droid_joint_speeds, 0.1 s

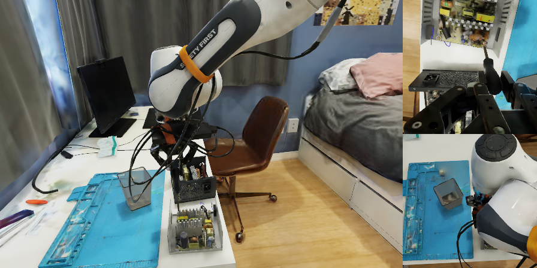R joints 24 21 4 -111 -4 133 42, 552 286 165, 1 -1 -100, 20 98 0, 21. Camera -1 456 535, 83 -38 -40, -43 -90 -2

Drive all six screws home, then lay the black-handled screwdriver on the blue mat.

[0.07, 0.00, -0.08, 0.01, 0.08, -0.03, 0.62, 1.00]
